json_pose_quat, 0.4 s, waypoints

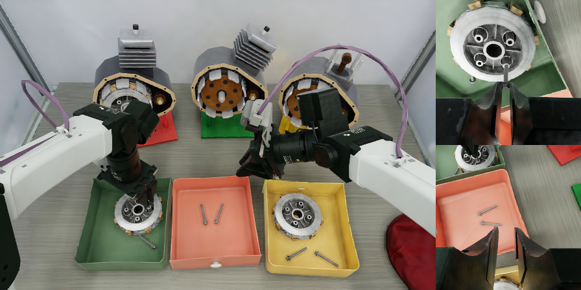R 359 -49 170, 18 86 -47, 98 -21 -1, 18. L 324 169 80, 8 12 -99, 87 -50 1, 9. Camera 4 0 709, 60 1 -80, 2 -100 0
{"right": {"position": [0.359, -0.049, 0.170], "rotation": [0.326, -0.667, -0.539, -0.399], "gripper": 0.018}, "left": {"position": [0.324, 0.169, 0.080], "rotation": [0.031, -0.862, -0.501, -0.064], "gripper": 0.009}}

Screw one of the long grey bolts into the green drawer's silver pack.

{"left": {"position": [0.319, 0.167, 0.070], "rotation": [0.017, -0.916, -0.396, -0.061], "gripper": 0.000}}
